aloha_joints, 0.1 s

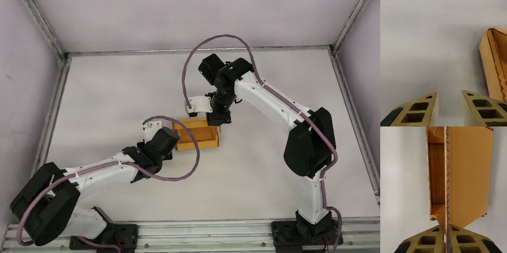R joints 36 116 108 -73 -13 -59, 321 -29 142, -2 26 -97, 100 8 0, 1. L joints -44 80 36 -13 -32 -39, 285 149 72, 70 5 -71, 8 -100 1, 18. Camera -141 21 943, 49 2 -87, -1 -100 -3
[-0.764, 1.394, 0.636, -0.222, -0.553, -0.684, 0.19, 0.629, 2.032, 1.878, -1.276, -0.220, -1.029, 0.01]

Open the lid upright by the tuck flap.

[-0.832, 1.401, 0.527, 0.021, -0.722, -0.656, 0.13, 0.629, 2.032, 1.878, -1.276, -0.220, -1.029, 0.00]
